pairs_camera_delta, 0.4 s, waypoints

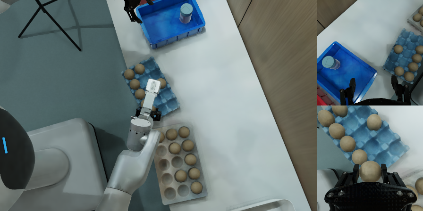R -30 17 1146, 11 -28 95, 98 21 -5, 39. L -51 -324 1072, 57 47 67, -48 86 -20, 71. Camera 1230, 0 -23 -97

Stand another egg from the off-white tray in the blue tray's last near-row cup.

R: position x=+1 y=+6 z=+25 rotation rx=+0.0 ry=+0.0 rz=+0.0 grip=-5 | L: position x=+0 y=+0 z=+0
